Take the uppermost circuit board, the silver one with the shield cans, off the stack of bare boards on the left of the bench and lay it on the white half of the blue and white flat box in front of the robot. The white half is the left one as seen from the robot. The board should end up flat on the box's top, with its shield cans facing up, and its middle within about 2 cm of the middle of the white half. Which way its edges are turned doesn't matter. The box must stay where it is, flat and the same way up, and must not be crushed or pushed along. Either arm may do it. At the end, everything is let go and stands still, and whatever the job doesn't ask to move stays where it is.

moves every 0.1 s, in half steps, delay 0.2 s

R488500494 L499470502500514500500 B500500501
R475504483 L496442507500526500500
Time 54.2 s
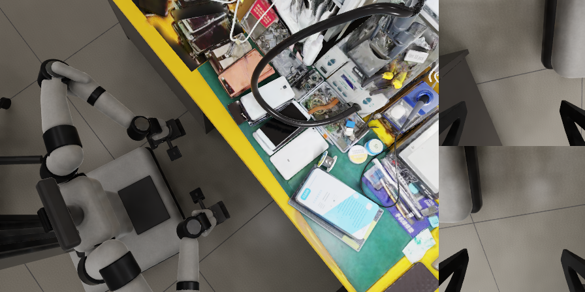C579 R490835244499600501588500547089e469748170 L449835319500600497410499457089e376746347

R473504482 L499436515504524497500
R474506475e486474497 L497438519505524498500e468436474
R472504476e485470499 L495432513503530499500e466434471
R480498483 L498434517504524497500
R490494486 L499436520505522498500
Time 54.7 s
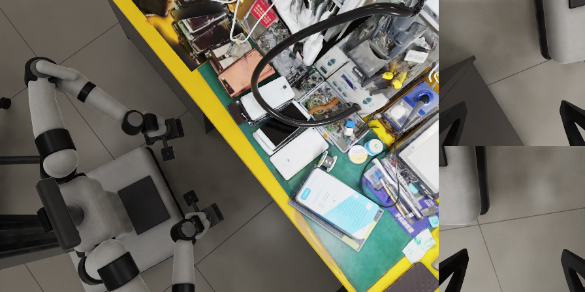C579 R481836241496600500588503547089e467745169 L449821318499600496402499481089e371737344

R473500479 L495434513502528501500
R474504480e485474499 L500438513503524499500
R481502481e486470502 L497438514503522499500e472462472
R482498482 L493436510500528500500e473464470
R484496492 L502434514504524497500
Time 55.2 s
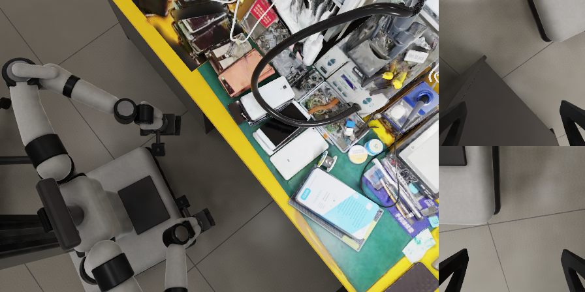C579 R475836236497600500589502546089e463741167 L448806320499600498400499503089e364728339

R473500483 L502434513504524497500
R475500478 L494434512502528501500
R476500481e483474502 L497442514501522498500
R478500482e484470505 L497442514501524498500
R480498483 L494438511500532500500
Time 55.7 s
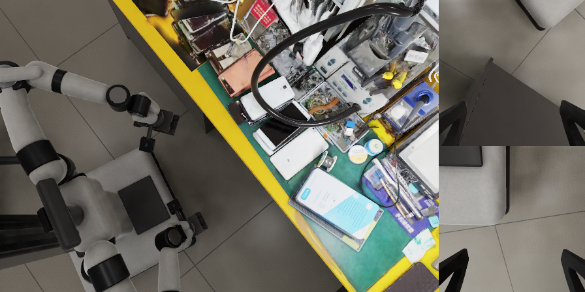C579 R468836233497600501589502546089e460737166 L449789322501600500404501527089e360722334

R486498493 L498450512503522499500
R473500486 L496452512503522499500
R473500479 L494446508499534502500e505486491
R465502477e477478497 L500426513501534498500e509484491
R475500483e479478501 L501422507503530499500
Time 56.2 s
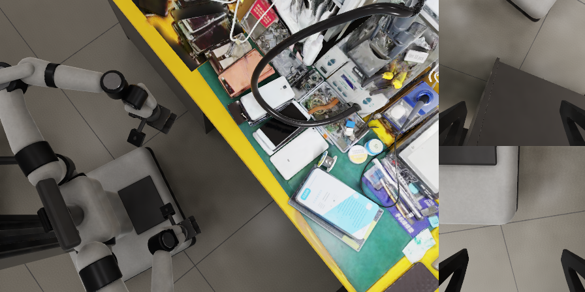C579 R461836230498600501588501547089e456733166 L447776323500600499414500551089e359720333

R485498485 L501428503501528498500
R493500492 L500430509501530498500
L497430510500532500500
L500446504501524498500
L503434508506524497500e535426417
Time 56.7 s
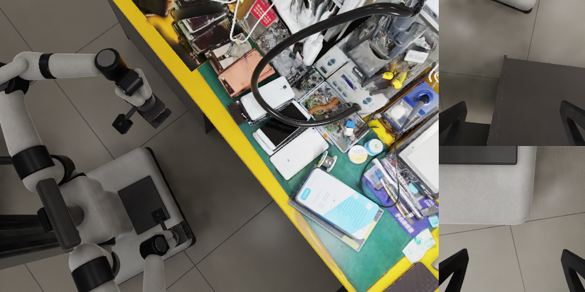C579 R457836227498600501588501547089e453730165 L447760325499600497430502572089e363714328

L506414505505530496500
Re500490509 L507412513507528495500e580414368
Re522482518 L510406507511524492500e573418389
R504498500 L509414505512520495500
R499494502 L507428508509510496500
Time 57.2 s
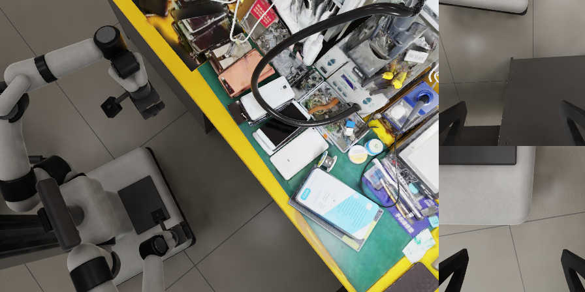C579 R457837227500600501589500546089e454729166 L446745328500600497446503584089e373699312

R494492499 L498454512501504503500
R499496497 L492460520497502505500
L494450520498504504500
R496502500 L495438518502504496500
R497504501 L494454515499504502500
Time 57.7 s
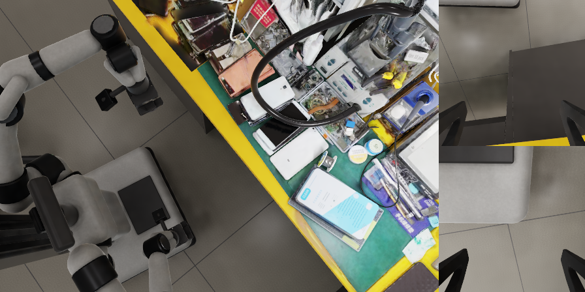C579 R457836227499600501589500547089e462726170 L448734329500600501452500588089e378688309

R497506501 L493454517496504503500
R497506501 L494448520500502500500
R495506504 L495452518500502500500
R496506503 L495448518499504502500
R495508504 L494446520501502498500
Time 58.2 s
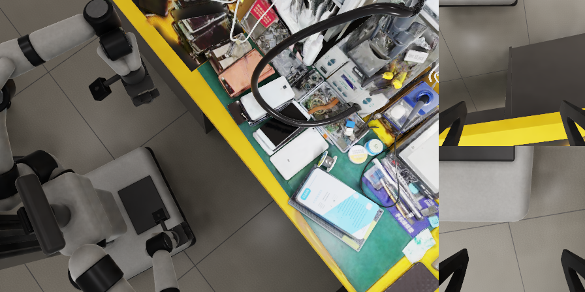C579 R458835226500600500589500546089e469723174 L447723331502600501454500589089e377677313

R496508503 L494452520499502502500
R496506503 L495448518500502500500
R497506501 L494466515497504505500
R499506502 L494450520
R498506504 L493442521501500498500
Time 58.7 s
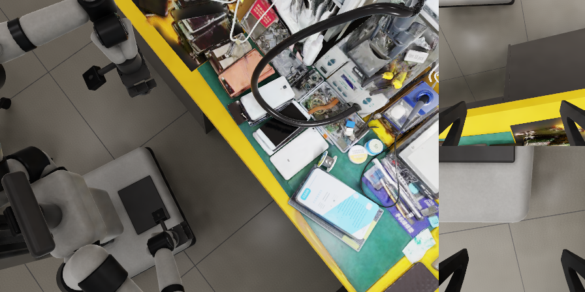C579 R457835227499600500589501546089e473722177 L447714334501600501457500590089e376667317

R499506502 L495450518499504502500
R498506499 L496446516501502498500
R500506500 L492466516497504505500
R499506502 L493452519502502501500
R497506501 L493464517498502504500
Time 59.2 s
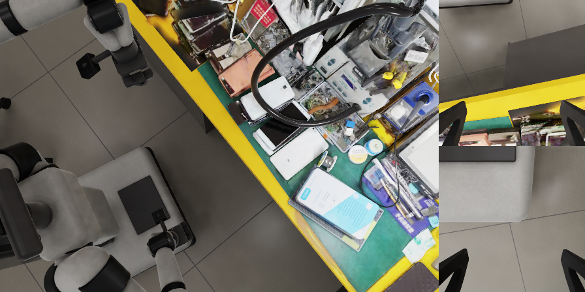C579 R457835227499600500589501546089e474720180 L447705337502600501459500591089e376657321

R497506501 L494450520498504504500
R499506502 L493444521503500499500
R500506500 L494450520499504502500
R497506501 L496446516501502498500
R496506500 L492468516497504505500
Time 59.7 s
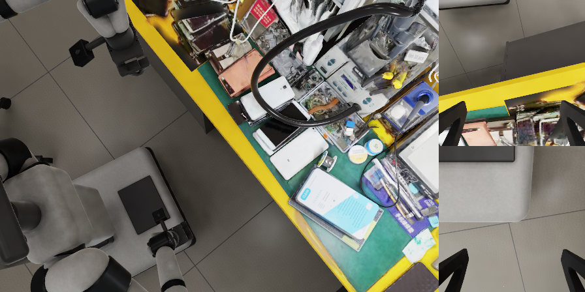C579 R457835227499600501589500546089e473717184 L447695340503600502460500592089e376647325

R497506501 L492456520497504505500
R497506501 L493454517500500500500
R498506499 L493462517498504504500
R496506498 L494464515
R496506498 L491480513
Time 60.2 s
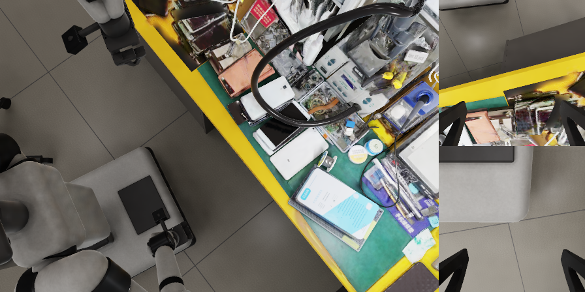C579 R458835227500600501589500546089e471714187 L447687342502600501463500593089e376638328

R496506498 L493472514
R496508498 L494470512
R498508499 L495472513502502501500
R498508499 L496476512
R498504499 L493482510
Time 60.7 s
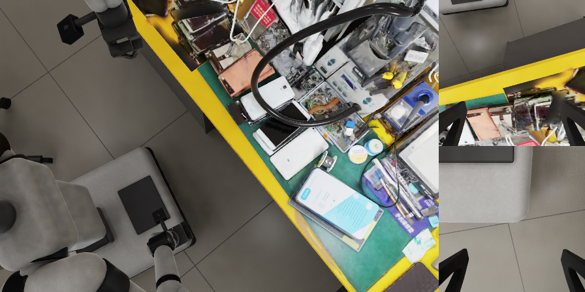C579 R458836227500600501589500546089e469711190 L447682344500600500465500594089e376631332

R501508498 L492486511
R501508498 L494486512
R498506499 L496486512
L494486511
L494490508
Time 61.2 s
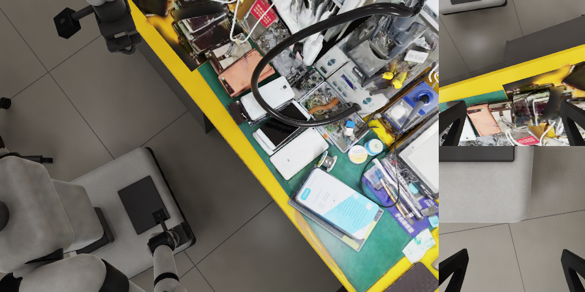C579 R457836226500600500589500546089e467710192 L447679345500600499465500594089e376628333

L494494508
L496496507
L496498507
L496498507
L495498506
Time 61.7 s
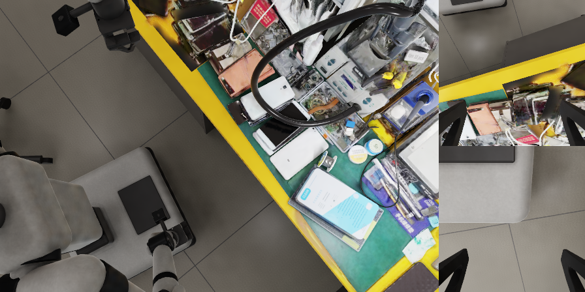C579 R457836227499600501589500546089e466710193 L447678345500600499465500594089e376626334

L497498505
L497498505
hold
hold
hold
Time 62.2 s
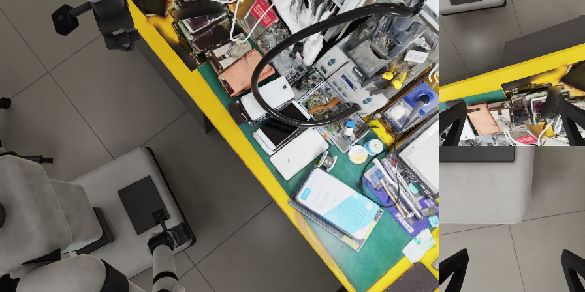C579 R457837227499600501589500546089e467710194 L446678345500600500465500594089e376626334

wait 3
B505499500
B509497500
B514495500
R502496501 B517494500
R502496501 B518493500
R503496499 B518493500
R503496499 B518493500
R502496501 B518493500
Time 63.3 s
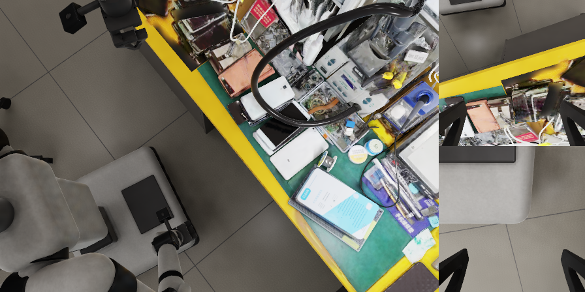C579 R462837228499600501589500546089e471710194 L451678346500600500465500594089e380626335

B518493500
B518493500
B518493500
B518493500
B518493500
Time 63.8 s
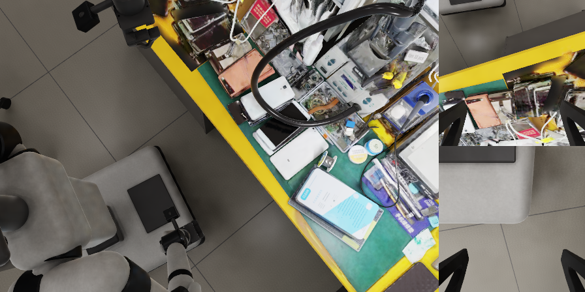C579 R468837228499600501589500546089e477710195 L457678347500600500465500594089e386626335

B518493500
B518493500
B518493500
B518493500
B518493500
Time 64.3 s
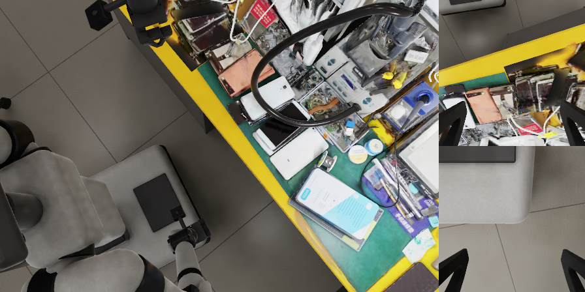C579 R474837229499600501589500546089e483710196 L463678348500600500465500594089e392626336

B518493500
B518493500
B518493500
B518493500
B518493500
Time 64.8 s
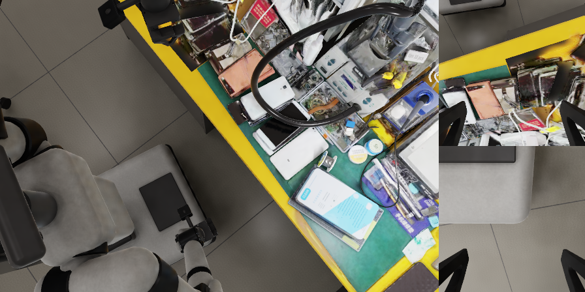C579 R480837230499600501589500546089e489710197 L469678349500600500465500594089e398626337

B518493500
B518493500
B518493500
B518493500
B518493500
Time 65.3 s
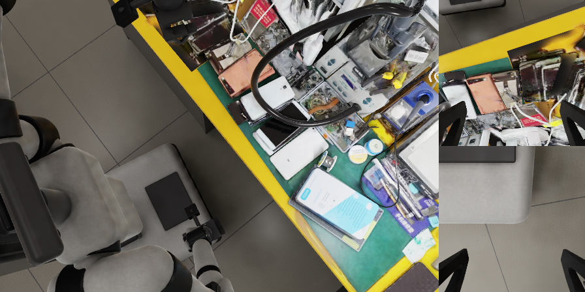C579 R486837231499600501589500546089e495710197 L475678350500600500465500594089e405626338

B517493500
B517493500
B517493500
B518493500
B518493500
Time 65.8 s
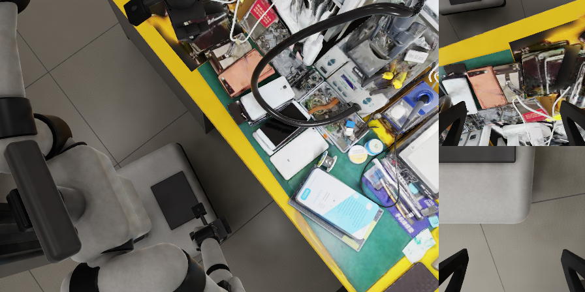C579 R492837232499600501589500546089e501710198 L481678350500600500465500594089e411626339

B518493500
B518493500
B518493500
B518493500
B518493500
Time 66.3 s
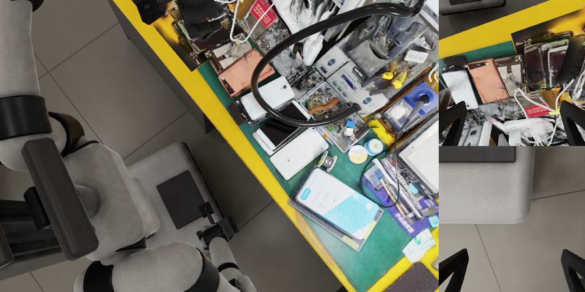C579 R498837232499600501589500546089e507710199 L487678351500600500465500594089e417626339

B518493500
B518493500
B518493500
B518493500
B518493500
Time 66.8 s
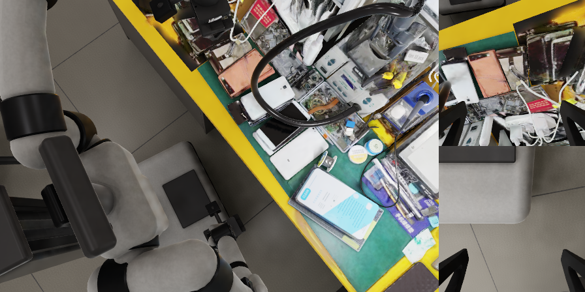C579 R504837233499600501589500546089e513710200 L493678352500600500465500594089e423626340

B518493500
B513495500
B508497500
hold
hold
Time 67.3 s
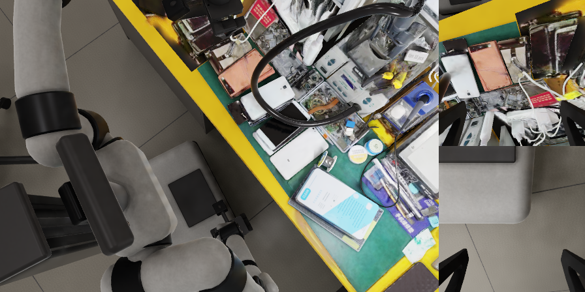C579 R510837234499600501589500546089e518710201 L499678353500600500465500594089e428627341

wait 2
L526510507500494500490
L552524518501486498490
L564536520497480501494
L537530506496488503500
L540524505497488501500e539498498
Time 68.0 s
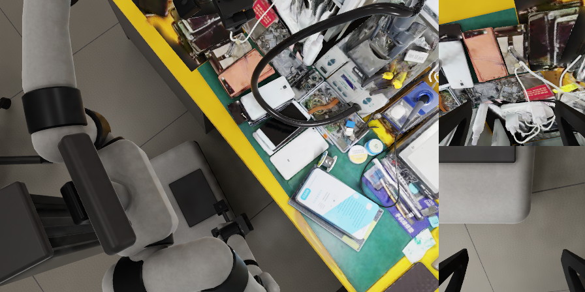C579 R510837234499600501589500546089e519710201 L506681357501600502457499590079e432629343

L558520510499484497500e550498495
L568526517500480500500
L545520501497492501500
L544524507498490499500
L555526515500484500500
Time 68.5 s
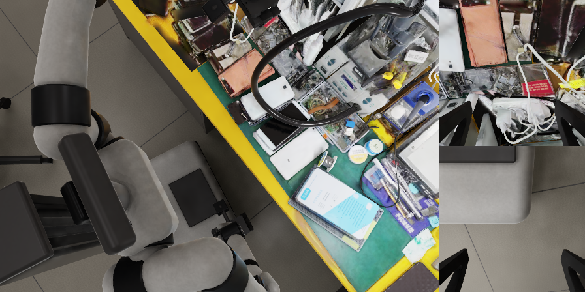C579 R510837234499600501589500546089e519710201 L518688360500600501447499585079e444632344

L564532520498478499500e562514494
L565544509499480502500e564514490
L564542507500476500500
L546530502498482499500
L530526500498478499500
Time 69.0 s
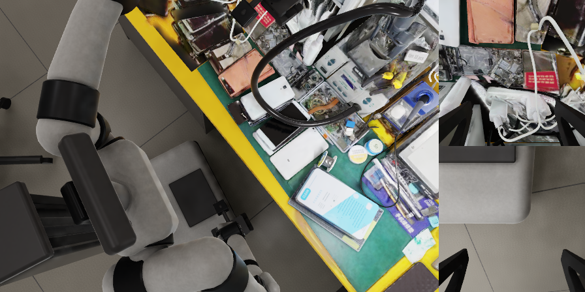C579 R510837234499600501589500546089e519710201 L532695366501600503432499573079e454635344

L524522501501468498500
L520524501503462499500
L514524498500464500500
L512522495499464497500
L509522496499462497500
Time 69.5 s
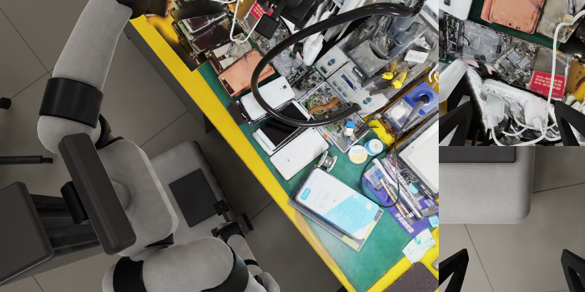C579 R510837234499600501589500546089e519710201 L538702366500600503415498552079e457637344

L505522496501462498500
L505522496501462498500
L503522495501462498500
L505522496499462497500
L505534496499462497500
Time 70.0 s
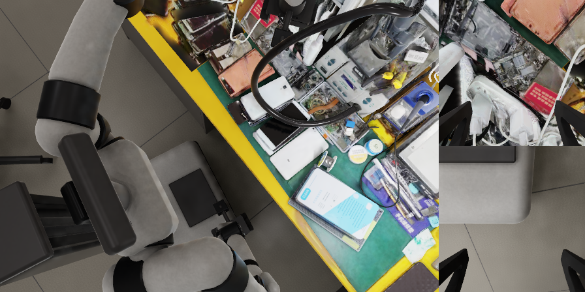C579 R510837234499600501589500546089e519710201 L540709366500600505402499521079e455636343

L505542496500466500500
L501536494500478500500
L503532490498486499500
L503530490498488499500
L500530491499488502500
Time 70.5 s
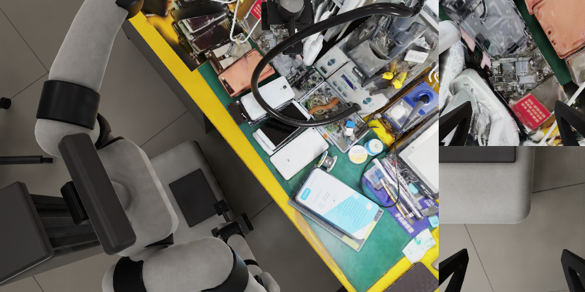C579 R510837234499600501589500546089e519710201 L540716367501600506400501495079e456637343

L498528490499490502500
L501522489497494501500
L502518492498494499500
L500516496498494499500
L498516495497494501500
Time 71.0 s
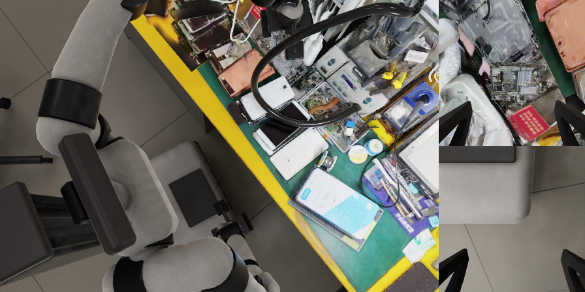C579 R510837234499600501589500546089e519710201 L541721367500600506401501487079e457639343

L499516493
L499516493500496500500
L500510496
L497506496
L498502495
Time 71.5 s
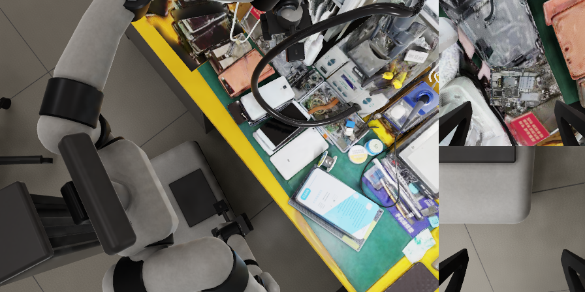C579 R510837234499600501589500546089e519710201 L540724367500600506401501484079e458640344

L498504495
L498502495
L498502495
L499502497
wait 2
L499510497
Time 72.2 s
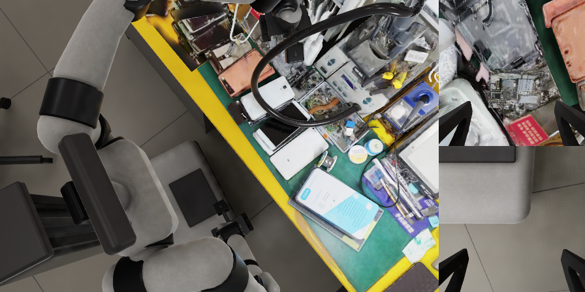C579 R510837234499600501589500546089e519710201 L540724366500600506401501484079e458640344

L497522496501504503500
L494530495501506503500
L496532495501508503500
L497526501
L501526498
L499520502
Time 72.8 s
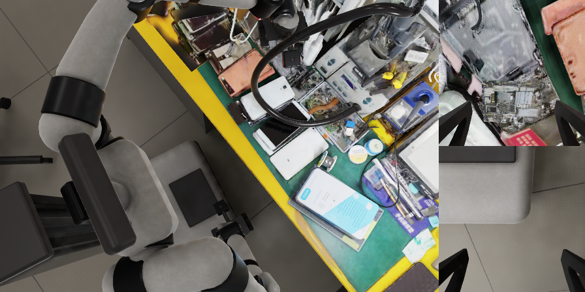C579 R510837234499600501589500546089e519710201 L540731365499600506401500487079e459642344

L498516504
L500510504
L502506505
L501504503
L500504504
